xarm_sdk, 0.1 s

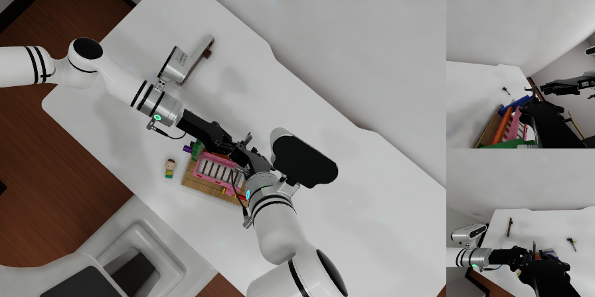R 405 -1 265, 32 42 -85, 26 -90 -35, 24. L 395 20 223, 25 -90 -36, -49 -44 75, 9. Camera 319 -14 843, 9 9 -99, 68 -73 0
right.set_servo_cartesian([404.7, -0.8, 264.8, -157.5, -23.5, 7.0])
right.set_gripper_position(324)
left.set_servo_cartesian([395.1, 19.7, 223.5, 115.7, -33.4, 0.7])
left.set_gripper_position(123)

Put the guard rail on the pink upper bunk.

right.set_servo_cartesian([406.0, 0.8, 259.9, -160.7, -23.2, 5.6])
right.set_gripper_position(327)
left.set_servo_cartesian([395.1, 19.7, 223.5, 115.6, -33.5, 0.8])
left.set_gripper_position(0)
